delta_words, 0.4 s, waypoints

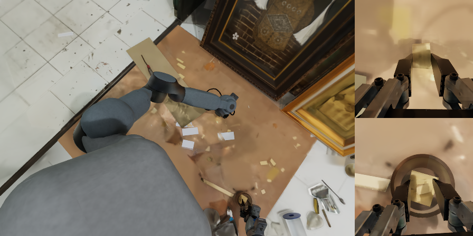R 378 1146 -151, 12 83 54, 97 1 -23, 29. L 273 1167 364, 11 99 13, 72 1 -69, 22. Camera 1199, 0 96 28, 100 0 0

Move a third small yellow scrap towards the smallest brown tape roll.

R right 0 tipaway 0 open 1 L left 23 up 8 near 138 tipaway 0 close 7
